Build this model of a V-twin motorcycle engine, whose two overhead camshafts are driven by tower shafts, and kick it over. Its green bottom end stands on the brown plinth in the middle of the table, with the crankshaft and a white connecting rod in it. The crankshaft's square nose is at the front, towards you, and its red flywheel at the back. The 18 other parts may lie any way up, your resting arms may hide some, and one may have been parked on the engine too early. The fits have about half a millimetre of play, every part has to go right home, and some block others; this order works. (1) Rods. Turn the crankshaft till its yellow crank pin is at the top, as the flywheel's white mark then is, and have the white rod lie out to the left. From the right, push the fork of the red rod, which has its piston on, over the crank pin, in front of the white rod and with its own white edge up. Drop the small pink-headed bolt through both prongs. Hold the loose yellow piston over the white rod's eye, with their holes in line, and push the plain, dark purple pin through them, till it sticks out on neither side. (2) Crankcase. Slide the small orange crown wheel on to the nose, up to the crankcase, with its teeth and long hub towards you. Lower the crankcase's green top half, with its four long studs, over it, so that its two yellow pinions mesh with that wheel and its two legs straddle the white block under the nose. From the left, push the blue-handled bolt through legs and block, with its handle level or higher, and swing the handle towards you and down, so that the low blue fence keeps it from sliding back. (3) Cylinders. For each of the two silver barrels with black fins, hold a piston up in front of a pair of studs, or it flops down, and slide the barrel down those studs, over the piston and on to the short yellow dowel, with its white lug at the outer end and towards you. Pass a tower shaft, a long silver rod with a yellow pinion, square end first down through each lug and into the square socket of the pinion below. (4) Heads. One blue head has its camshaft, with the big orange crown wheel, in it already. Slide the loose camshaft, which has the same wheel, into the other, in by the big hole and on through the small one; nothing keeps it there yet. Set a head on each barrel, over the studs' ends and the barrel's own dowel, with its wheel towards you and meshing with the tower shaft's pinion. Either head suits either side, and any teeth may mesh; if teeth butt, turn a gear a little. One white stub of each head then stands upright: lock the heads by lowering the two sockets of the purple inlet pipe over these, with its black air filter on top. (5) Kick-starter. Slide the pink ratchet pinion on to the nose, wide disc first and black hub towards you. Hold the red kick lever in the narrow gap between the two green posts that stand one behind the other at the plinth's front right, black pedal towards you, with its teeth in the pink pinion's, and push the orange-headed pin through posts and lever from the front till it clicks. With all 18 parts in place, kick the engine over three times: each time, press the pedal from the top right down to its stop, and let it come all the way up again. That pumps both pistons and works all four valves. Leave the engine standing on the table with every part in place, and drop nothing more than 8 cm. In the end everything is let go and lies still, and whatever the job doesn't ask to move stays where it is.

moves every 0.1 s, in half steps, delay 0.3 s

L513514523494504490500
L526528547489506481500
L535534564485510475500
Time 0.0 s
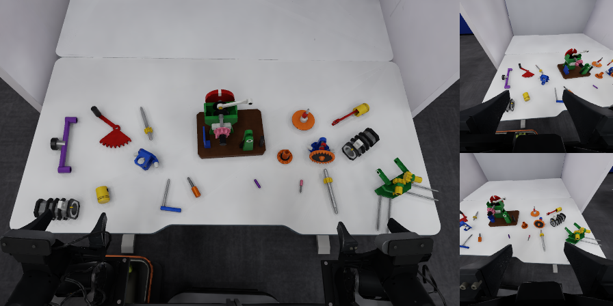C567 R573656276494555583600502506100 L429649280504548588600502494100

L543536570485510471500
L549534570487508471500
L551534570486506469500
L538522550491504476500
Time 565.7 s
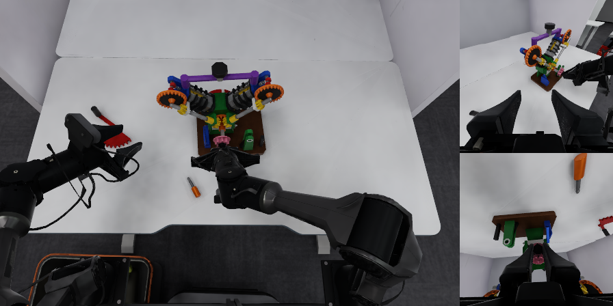C567 R499683329489575566401494491017 L449653325559548565574500433057

R505510526
R505508530
R506506536
R508504540
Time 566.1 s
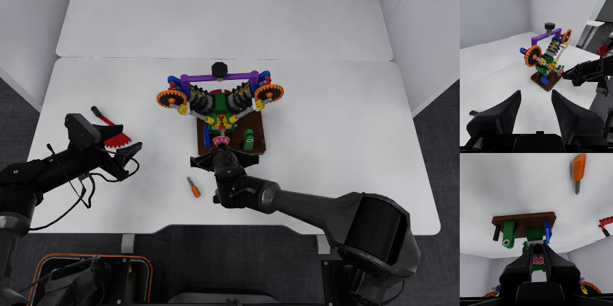C567 R499684329490575565401493492017 L449653325559548565574500433057

R510504544
R500500500500500500490
hold
hold
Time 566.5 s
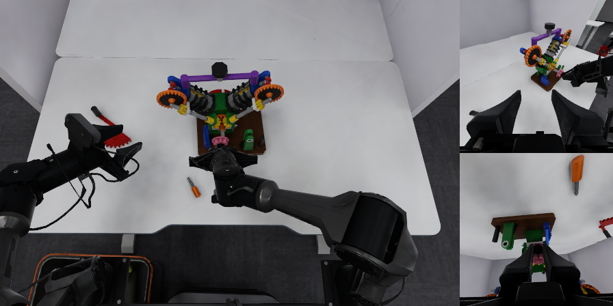C567 R498684329491576564400494493017 L449653325559548565574500433057

R500500504
R500500500
R500500496
R500500494
R500502492500498502490
R500502492500498506490
R502504492499498512490
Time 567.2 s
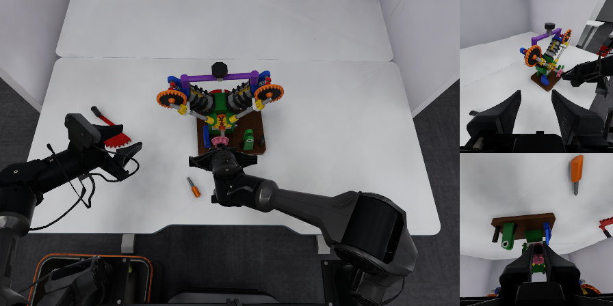C567 R498684329490576564400494493017 L449653325559548565574500433057

R502506492499498514490
R504508492499498514490
R504508494499500514490
R504506494497500514490
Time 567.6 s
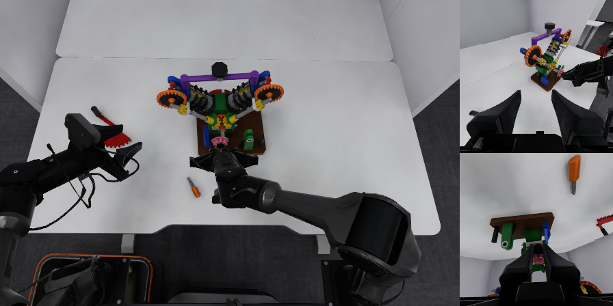C567 R498684329486575564401489492017 L449653325559548565574500433057

R504506494497500516490
R504506494497500516490
R504508492499498516490
R504508494499498514490
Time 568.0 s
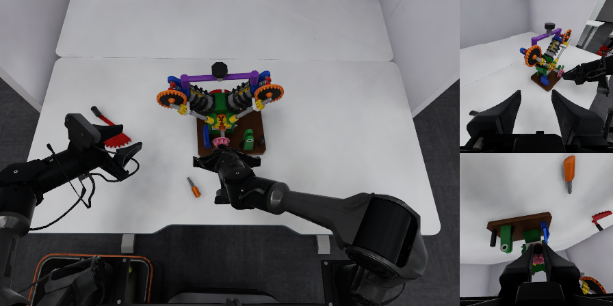C567 R499684329480574564402480492017 L449653325559548565574500433057

R504508494497500514490
R504506494497500516490
R504506492497500516490
R504508492497500516490
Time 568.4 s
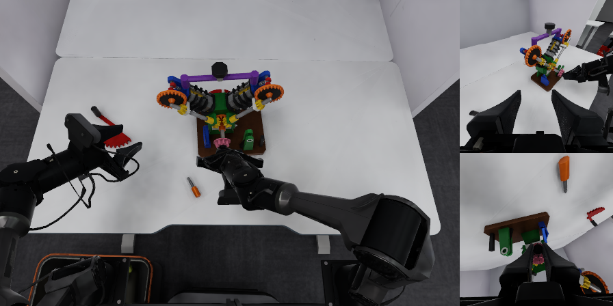C567 R499685329473572564404472491017 L449653325559548565574500433057

R504506494498500510490
R502506494
R502504496
R504506496
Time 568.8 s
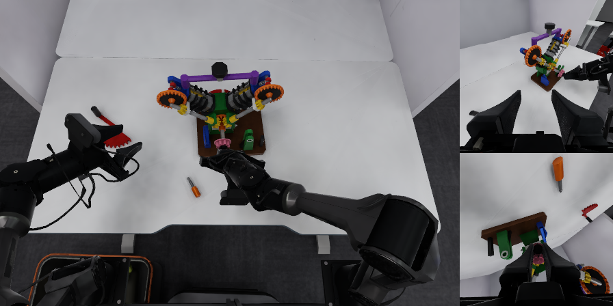C567 R500685328466570563407464491017 L449653325559548565574500433057

R504506494
R504504496
R502502496
hold
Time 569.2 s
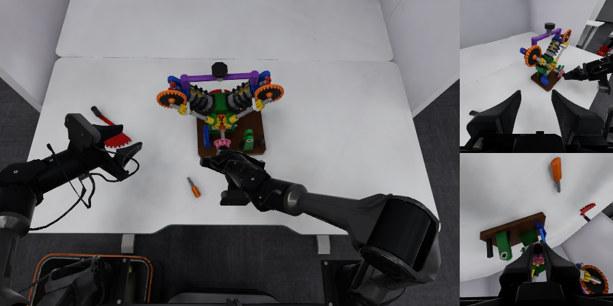C567 R500685328466570563408463491017 L449653325559548565574500433057

hold
R500502500500500494490
R500502500500500490490
R500500502501500486490
R498498504501502484490
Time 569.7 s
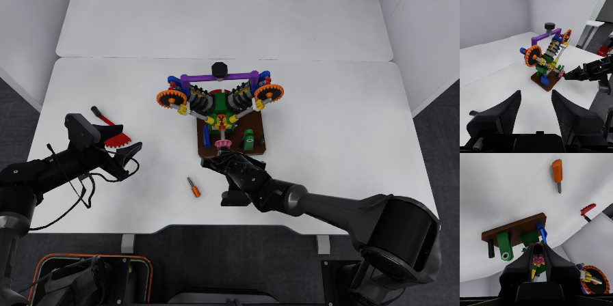C567 R500685328466570563407463491017 L449653325559548565574500433057

R498502504501502482490
R500506504501502480490
R500508504501500480490
R500506504501500480490
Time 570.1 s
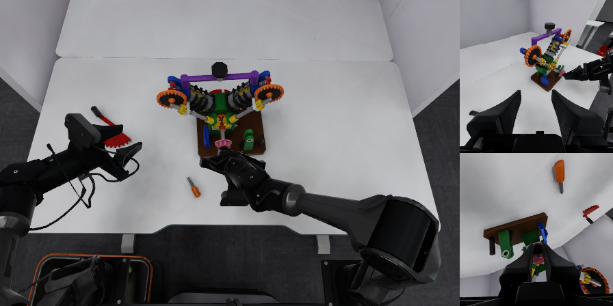C567 R500685328471572563405469492017 L449653325559548565574500433057

R500506502501500480490
R500506502501502480490
R500506502501502480490
R500506502499502480490
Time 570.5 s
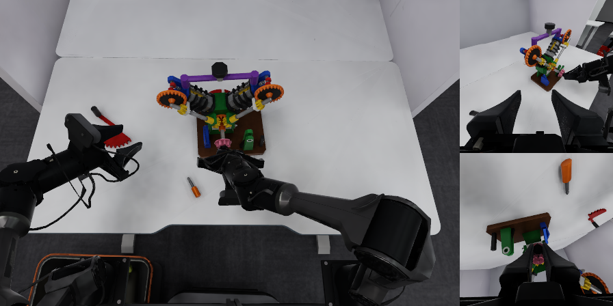C567 R500685328478574564403478491017 L449653325559548565574500433057

R502506502499502480490
R502506502499500480490
R500508500499500482490
R500506500499500486490
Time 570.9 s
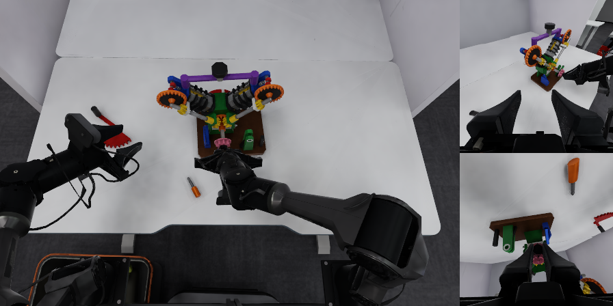C567 R500685328485575564401487492017 L449653325559548565574500433057

R500506500500500490490
R500506500500500492490
R500506500
R498508498
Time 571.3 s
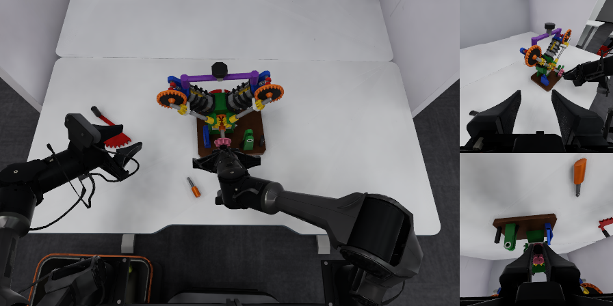C567 R500685329489576564401493492017 L449653325559548565574500433057

R500506498
hold
hold
hold
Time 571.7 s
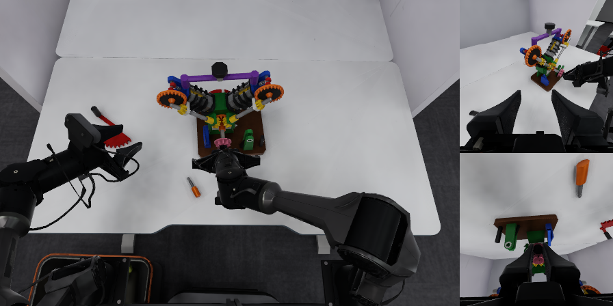C567 R500685328491576564400495492017 L449653325559548565574500433057

hold
R498498502502500502490
R498498504
R498498504
R498498502
R498498502
R498498504
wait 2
R500498502502498502490
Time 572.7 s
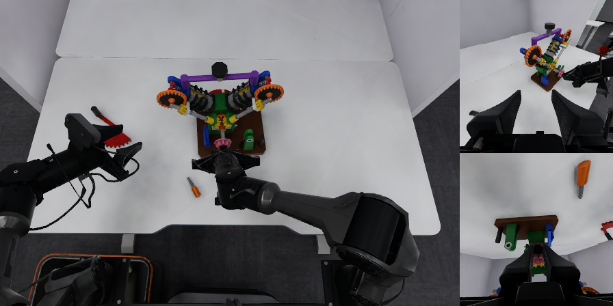C567 R500685329491576564400496492017 L449653325559548565574500433057

R500498502
R500500502
R502500502
R502500504
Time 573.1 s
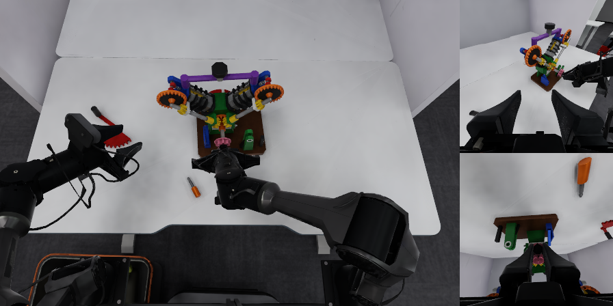C567 R500685329491575565400496491017 L449653325559548565574500433057

R502500506
R504500508
R504500508
R503500514
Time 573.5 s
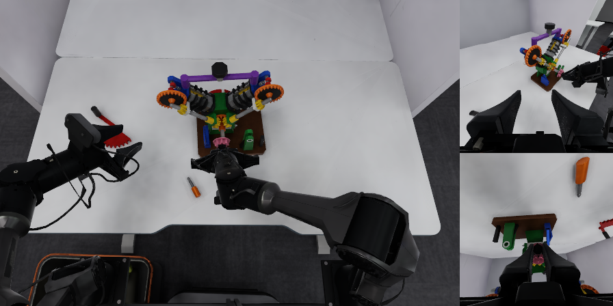C567 R499685329490575565401495491017 L449653325559548565574500433057

R503500518
R503500524
R503498530
R504496534
R504494540
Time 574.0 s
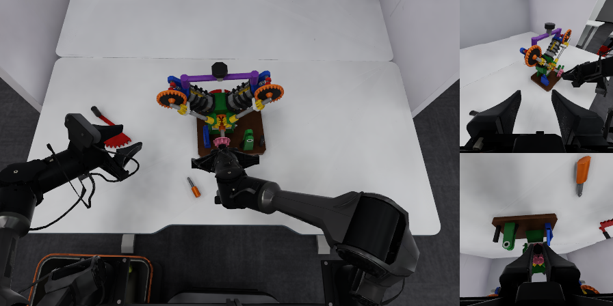C567 R499685329490575565401495490017 L449653325559548565574500433057

R506494544
R506492548
R500500500500500500490
hold
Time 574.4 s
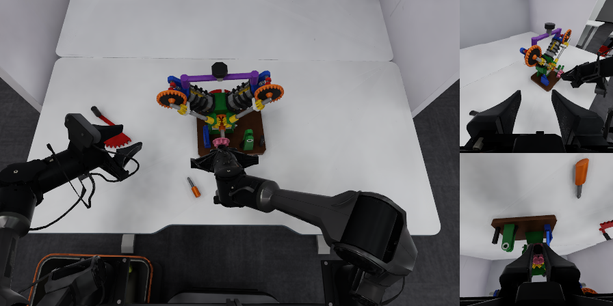C567 R499686329490577563401495491017 L449653325559548565574500433057

R502498504
R502498504
R502498502
R500498498
R500498496500500502490
R500498494500500504490
R502496494500500510490
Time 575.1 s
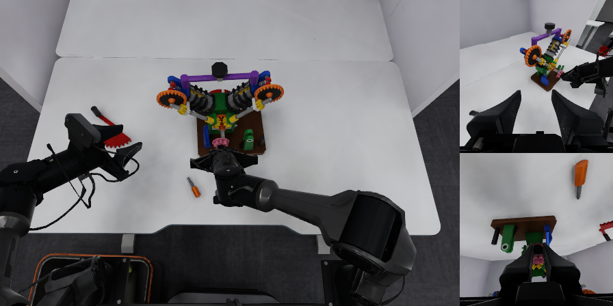C567 R499686329490577563401495491017 L449653325559548565574500433057

R502494496501500514490
R502492498501500516490
R502490500501500518490
R504492500501500518490
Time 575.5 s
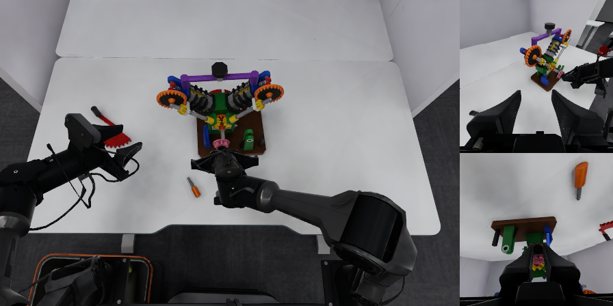C567 R499687328488577563401492491017 L449653325559548565574500433057

R504492500501500518490
R502490500501502518490
R502490500501502518490
R502490500499502518490
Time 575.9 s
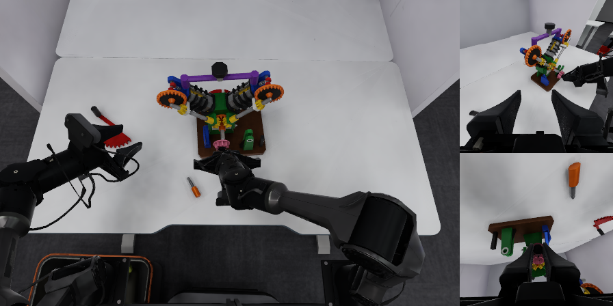C567 R499687328481575563402483490017 L449653325559548565574500433057

R504490500499500518490
R504492500499500518490
R504492500501502518490
R502490500501502518490
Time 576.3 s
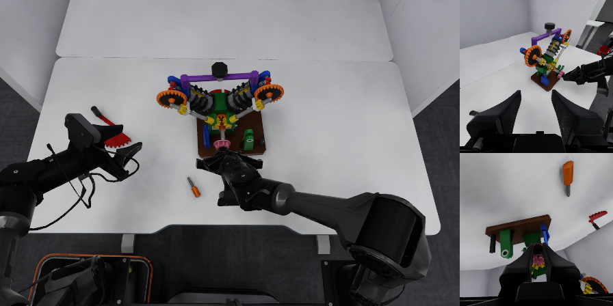C567 R500686328475573563404475491017 L449653325559548565574500433057

R502490498501502518490
R502490500501502514490
R502492500500502510490
R502492500
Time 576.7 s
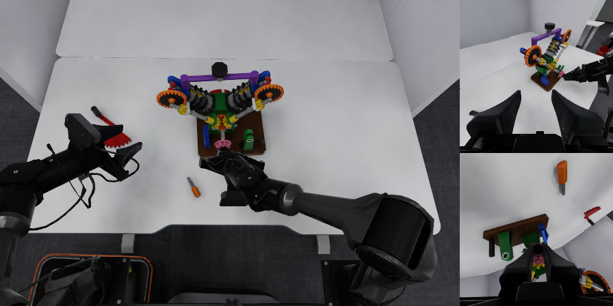C567 R500686328468571563406466491017 L449653325559548565574500433057

R504492500
R504492502
R504494502
R502496502
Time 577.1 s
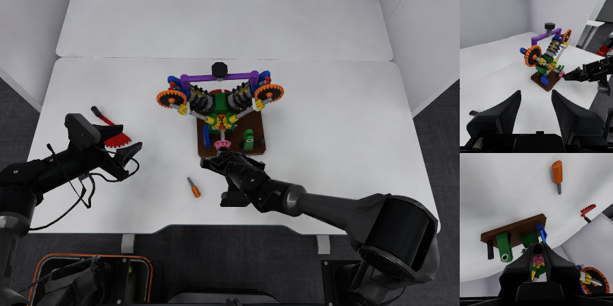C567 R500686327466570563408463491017 L449653325559548565574500433057

R502498500
hold
hold
hold
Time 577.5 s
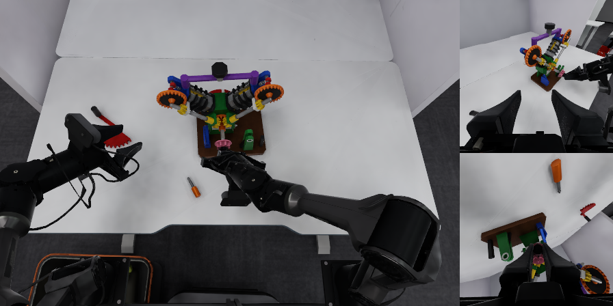C567 R500685328466569563408462492017 L449653325559548565574500433057

hold
R500500500500500494490
R500500500500500490490
R500500502501500486490
R500498504501502484490
R500502504501500482490
